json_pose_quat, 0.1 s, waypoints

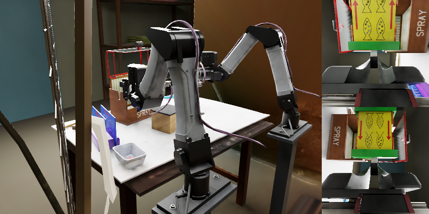R 484 -97 195, 55 84 -3, 1 2 100, 22. L 472 153 194, 79 -62 0, 0 0 -100, 22. Camera -345 777 427, 68 -67 -31, -71 -71 -1
{"right": {"position": [0.484, -0.097, 0.195], "rotation": [0.201, 0.202, 0.687, 0.669], "gripper": 0.022}, "left": {"position": [0.472, 0.153, 0.194], "rotation": [0.310, -0.309, 0.636, -0.635], "gripper": 0.022}}

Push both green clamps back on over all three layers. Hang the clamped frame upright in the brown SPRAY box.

{"right": {"position": [0.484, -0.096, 0.189], "rotation": [0.207, 0.201, 0.690, 0.664], "gripper": 0.007}, "left": {"position": [0.469, 0.155, 0.188], "rotation": [0.312, -0.313, 0.639, -0.629], "gripper": 0.007}}
